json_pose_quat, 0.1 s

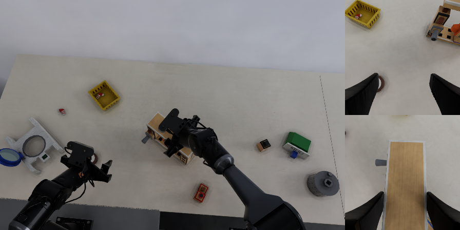R 340 -28 152, 32 41 -86, 82 -57 3, 63. L 235 217 162, 58 -20 -79, -33 -95 0, 76. Camera 71 -36 966, 39 2 -92, 6 -100 0
{"right": {"position": [0.340, -0.028, 0.152], "rotation": [0.113, -0.852, -0.448, -0.244], "gripper": 0.063}, "left": {"position": [0.235, 0.217, 0.162], "rotation": [0.052, 0.933, -0.157, 0.320], "gripper": 0.076}}

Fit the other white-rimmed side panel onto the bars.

{"right": {"position": [0.341, -0.028, 0.145], "rotation": [0.114, -0.855, -0.445, -0.239], "gripper": 0.023}, "left": {"rotation": [0.052, 0.933, -0.156, 0.320]}}
